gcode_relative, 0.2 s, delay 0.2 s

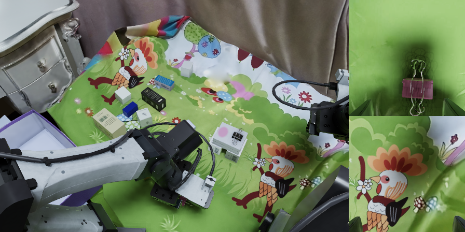R 223 -319 198, 33 -6 -94, -20 -98 -1, 71. L 123 3 55, 3 -32 -95, -91 37 -16, 56. Camera -118 17 698, 60 2 -80, 4 -100 0

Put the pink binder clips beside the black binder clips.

T1 G91 G1 X0.0 Y0.0 Z0.0 A0.0 B0.0 C0.0 S71.0
T2 G91 G1 X-0.8 Y0.0 Z-6.7 A2.0 B1.3 C0.1 S56.6
